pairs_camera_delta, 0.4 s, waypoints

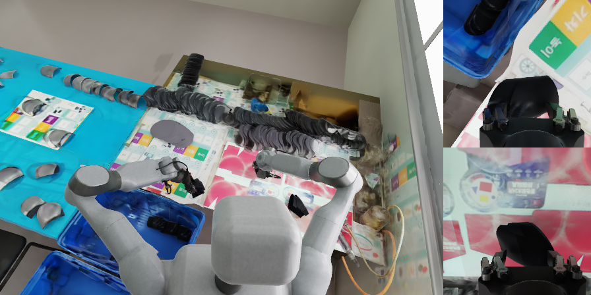R 227 115 1416, 10 19 98, -96 -22 14, 66. L -139 208 1325, 31 45 84, -29 -80 53, 65. Camera 1332, 1 -56 -83

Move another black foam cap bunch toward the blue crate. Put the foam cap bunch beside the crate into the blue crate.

R: position x=-70 y=+39 z=-30 rotation rx=-10.6 ry=-14.9 rz=-20.5 grip=-41 | L: position x=-42 y=+79 z=-56 rotation rx=-0.2 ry=-7.1 rz=-11.0 grip=-40
